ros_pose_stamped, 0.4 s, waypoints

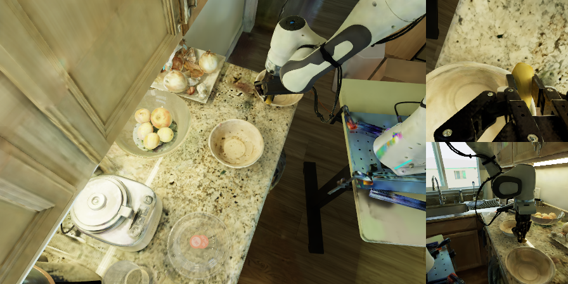R 454 -177 100, 0 1 -100, 99 13 0, 23. Camera 622 471 961, 3 -45 -89, -100 -8 0
pose: {position: {x: 0.4535, y: -0.1771, z: 0.1003}, orientation: {x: -0.659, y: -0.752, z: -0.004, w: 0.003}}
gripper: {position: 0.0231}

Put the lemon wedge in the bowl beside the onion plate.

pose: {position: {x: 0.4268, y: -0.2461, z: 0.0948}, orientation: {x: -0.582, y: -0.813, z: 0.002, w: 0.001}}
gripper: {position: 0.0232}
